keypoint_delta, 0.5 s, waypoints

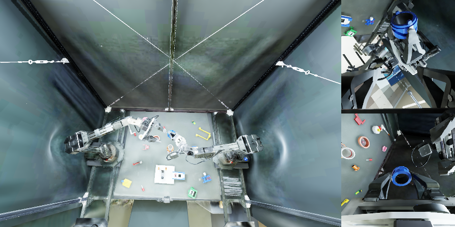R 37 919 280, -66 41 63, -37 -91 19, 53. L -24 851 245, 87 36 -33, 49 -61 63, 63. Camera 1252, 3 90 43, 100 -3 0

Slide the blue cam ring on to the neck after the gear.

R476513518542534481555572518 L476441439470536420434565513
